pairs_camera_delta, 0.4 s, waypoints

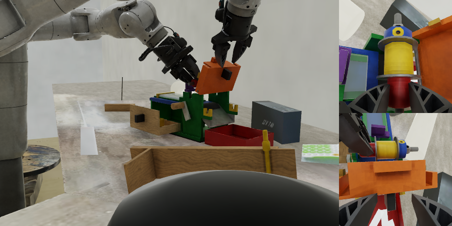R 171 -146 1025, -10 71 70, 83 -33 46, 44. L 83 -96 1107, 69 71 14, 52 -36 -77, 26. Camera 294, 0 -98 -19

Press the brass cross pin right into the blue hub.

R: position x=+0 y=+0 z=+1 rotation rx=+0.7 ry=+0.0 rz=+0.0 grip=+1 | L: position x=-2 y=+6 z=-11 rotation rx=-1.8 ry=-1.0 rz=+2.5 grip=-14
